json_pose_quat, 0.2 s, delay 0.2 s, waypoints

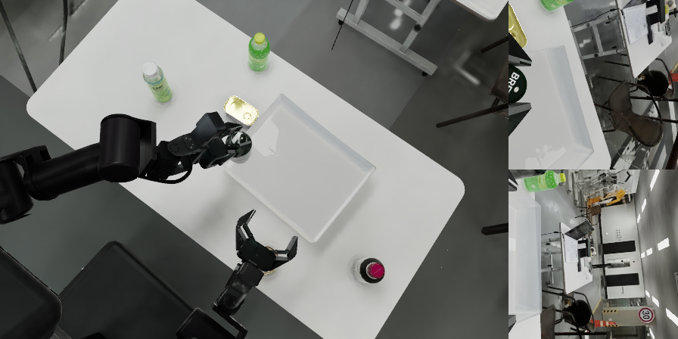R 454 -198 220, 99 13 -6, 12 -99 -10, 105. L 544 -11 240, 76 -30 -58, -37 -93 0, 38. Camera 325 -219 1239, 18 13 -98, 63 -78 1
{"right": {"position": [0.454, -0.198, 0.220], "rotation": [0.077, -0.730, -0.010, -0.679], "gripper": 0.105}, "left": {"position": [0.544, -0.011, 0.240], "rotation": [0.087, 0.871, -0.168, 0.452], "gripper": 0.038}}

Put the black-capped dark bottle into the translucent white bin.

{"left": {"position": [0.574, -0.064, 0.220], "rotation": [0.097, 0.867, -0.187, 0.451], "gripper": 0.010}}
